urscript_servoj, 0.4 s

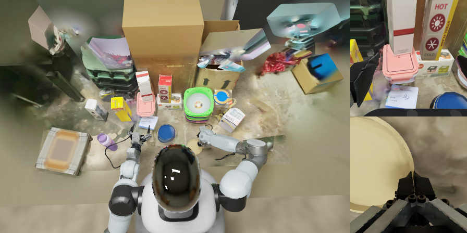R joints -18 54 -64 74 106 -35 38, 350 -197 18, 0 0 -100, 20 -98 0, 1. L joints 98 -74 -32 -128 -14 12 0, 414 215 405, 95 -14 -29, -15 -99 -1, 92. Camera 10 -2 1609, 35 1 -94, -3 -100 -2
servoj([-0.3065, 0.9443, -1.1120, 1.2836, 1.8578, -0.6147, 0.6548]) # right
rq_move(251) # right
servoj([1.7158, -1.2837, -0.5653, -2.2339, -0.2448, 0.2167, 0.0034]) # left
rq_move(0) # left

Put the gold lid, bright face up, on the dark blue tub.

servoj([-0.2849, 0.8856, -1.0975, 1.4040, 1.8992, -0.6158, 0.7359]) # right
rq_move(255) # right
